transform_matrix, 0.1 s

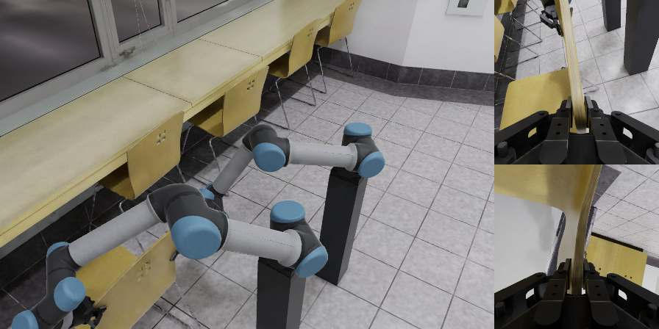R 402 485 -81, -10 92 -38, -94 -21 -25, 13. L 369 840 42, 8 -73 -68, -95 16 -28, 13. Camera -466 1230 1249, 44 -65 -62, -83 -56 0
right matrix: 0.310 -0.945 -0.104 0.402 -0.332 -0.210 0.919 0.485 -0.891 -0.251 -0.379 -0.081; gripper: 0.013
left matrix: -0.318 -0.945 0.075 0.369 -0.662 0.164 -0.731 0.840 0.679 -0.282 -0.678 0.042; gripper: 0.013

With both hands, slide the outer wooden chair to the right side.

right matrix: 0.296 -0.949 -0.109 0.393 -0.331 -0.209 0.920 0.484 -0.896 -0.236 -0.376 -0.085; gripper: 0.000
left matrix: -0.311 -0.948 0.071 0.361 -0.664 0.163 -0.730 0.841 0.680 -0.274 -0.680 0.039; gripper: 0.000
